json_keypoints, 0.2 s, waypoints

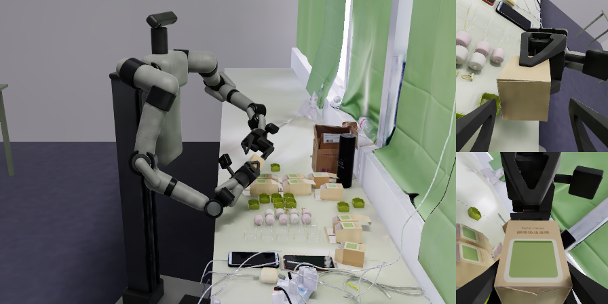R 390 -5 158, 18 97 17, 64 -25 73, 47. L 382 42 180, 9 -92 -38, -76 -31 57, 68. Base. Camera 847 -1666 844, -30 89 -34, 95 32 0
{"right": {"points": [368.3, -121.1, 137.9, 368.9, 3.5, 133.8, 411.9, -13.3, 182.7]}, "left": {"points": [371.3, 152.3, 224.8, 348.6, 28.1, 204.8, 416.2, 55.2, 154.7]}, "base": [0.0, 0.0, 0.000]}

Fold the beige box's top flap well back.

{"right": {"points": [369.3, -122.9, 136.8, 385.0, -4.1, 149.6, 398.8, -9.6, 165.2]}, "left": {"points": [371.3, 148.9, 227.6, 346.7, 24.5, 209.2, 415.7, 50.8, 158.2]}, "base": [-0.1, -0.1, 0.000]}
